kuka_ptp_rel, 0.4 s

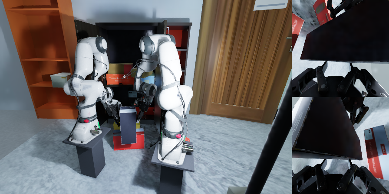R joints 60 18 -21 -144 53 126 -114, 203 4 348, -57 26 -78, 81 37 -47, 74. L joints 16 19 -16 -163 -53 127 103, 145 138 346, -49 -70 -52, -51 -26 82, 74. Camera -730 -333 921, 91 26 -33, 27 -96 1

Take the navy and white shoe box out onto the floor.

R: PTP_REL {A1 -4.18, A2 9.94, A3 5.72, A4 4.49, A5 3.89, A6 1.58, A7 -5.30}
R: GRIP(74.1)
L: PTP_REL {A1 -1.67, A2 13.02, A3 2.13, A4 5.29, A5 -2.40, A6 5.00, A7 5.20}
L: GRIP(74.2)
